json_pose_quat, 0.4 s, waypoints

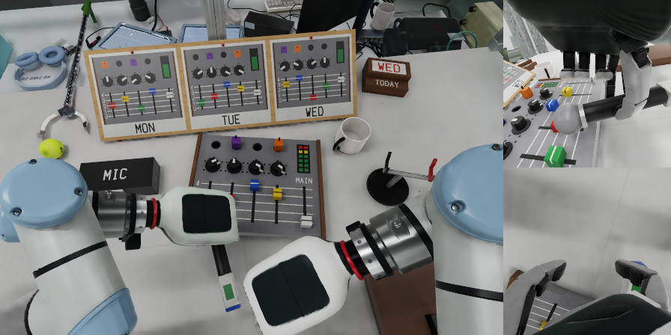R 147 -61 210, 0 0 -100, -25 97 0, 55, tips 30 97 209, 31 165 208, 11 102 144, -14 105 142, -31 108 141. L 309 64 128, -1 0 -100, 18 -98 0, 29, tips -29 97 211, -32 141 212, -14 98 148, 10 103 143, 26 109 141. Camera 157 -4 779, 46 -5 -89, -12 -99 0
{"right": {"position": [0.147, -0.061, 0.210], "rotation": [0.000, 0.127, -0.992, 0.000], "gripper": 0.055, "thumb": [0.030, 0.097, 0.209], "index": [0.031, 0.165, 0.208], "middle": [0.011, 0.102, 0.144], "ring": [-0.014, 0.105, 0.142], "little": [-0.031, 0.108, 0.141]}, "left": {"position": [0.309, 0.064, 0.128], "rotation": [0.001, -0.996, -0.089, 0.003], "gripper": 0.029, "thumb": [-0.029, 0.097, 0.211], "index": [-0.032, 0.141, 0.212], "middle": [-0.014, 0.098, 0.148], "ring": [0.010, 0.103, 0.143], "little": [0.026, 0.109, 0.141]}}

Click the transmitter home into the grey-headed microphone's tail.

{"right": {"rotation": [0.000, 0.127, -0.992, -0.001], "gripper": 0.063, "thumb": [0.030, 0.098, 0.209]}, "left": {"position": [0.199, 0.074, 0.053], "rotation": [0.000, -1.000, 0.002, -0.010], "gripper": 0.000, "thumb": [-0.030, 0.097, 0.212]}}
